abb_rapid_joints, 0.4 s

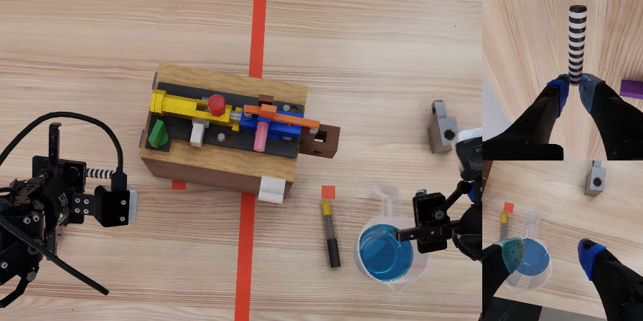R joints -13 49 1 120 44 -9 -68, 261 -223 181, 48 7 -87, 22 -97 4, 49. L joints -25 -62 65 101 3 -21 36, 278 223 96, 50 -1 -87, -86 6 -50, 10. Camera 128 1 819, 24 1 -97, 6 -100 0
T_ROB_R: MoveAbsJ [-12.8,49.0,0.9,120.1,43.6,-9.3,-67.9], vmax, fine, tool0;
T_ROB_R: g_MoveTo 49.3;
T_ROB_L: MoveAbsJ [-25.1,-62.1,65.4,100.6,3.1,-21.0,35.6], vmax, fine, tool0;
T_ROB_L: g_MoveTo 10.4;

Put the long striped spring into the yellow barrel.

T_ROB_R: g_MoveTo 50.1;
T_ROB_L: MoveAbsJ [-25.9,-59.4,64.8,98.7,15.4,-8.8,31.9], vmax, fine, tool0;
T_ROB_L: g_MoveTo 0.0;
